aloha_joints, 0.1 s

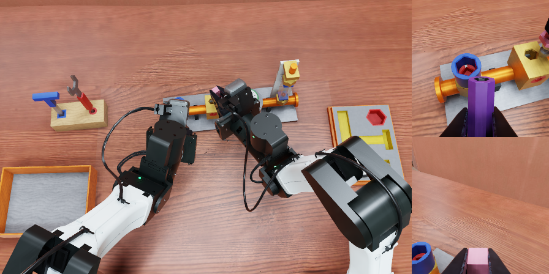R joints 33 118 43 66 -1 0, 426 21 122, 83 54 -14, 55 -84 1, 13. L joints -27 87 33 15 -12 -9, 361 107 103, 79 -16 -60, -20 -98 0, 17. Camera 37 41 896, 35 1 -94, -3 -100 -2
[-0.468, 1.510, 0.581, 0.268, -0.218, -0.153, 0.17, 0.583, 2.054, 0.750, 1.157, -0.022, -0.008, 0.13]

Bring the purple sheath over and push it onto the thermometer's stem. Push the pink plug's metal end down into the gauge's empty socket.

[-0.457, 1.527, 0.582, 0.278, -0.175, -0.105, 0.00, 0.595, 2.060, 0.769, 1.174, -0.018, -0.008, 0.00]
